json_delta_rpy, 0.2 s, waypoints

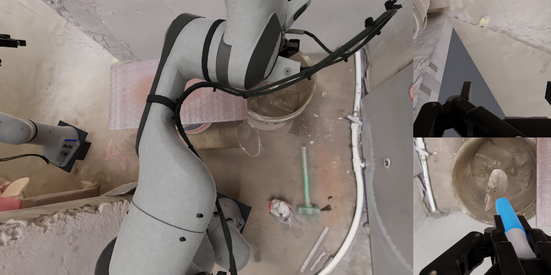R 519 -458 595, 20 -10 -97, -23 96 -15, 23. L 350 529 515, 48 -1 -88, 0 100 -1, 89. Camera 216 -520 1168, 7 24 -97, 38 -90 -20

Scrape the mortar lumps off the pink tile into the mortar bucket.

{"right": {"position": {"x": 14.1, "y": -36.7, "z": -2.6}, "rotation": {"roll": 7.4, "pitch": 3.2, "yaw": -5.1}, "grip": 0.00}}
